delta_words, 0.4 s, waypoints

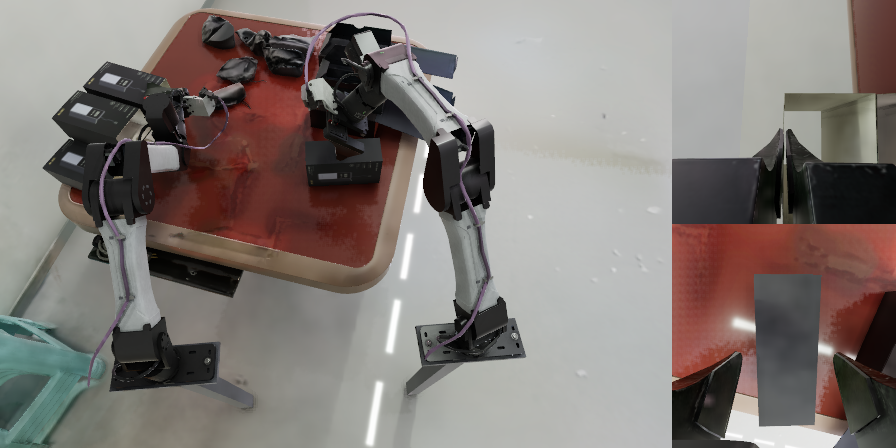R -6 714 614, -62 78 1, -5 -5 100, 87. L -474 717 795, -27 -1 96, -1 100 0, 2. Camera 861, -1 88 48, 100 2 0

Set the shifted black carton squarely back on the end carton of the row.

R right 0 L right 2 up 1 near 1 tipaway 1 tipright 1 close 2
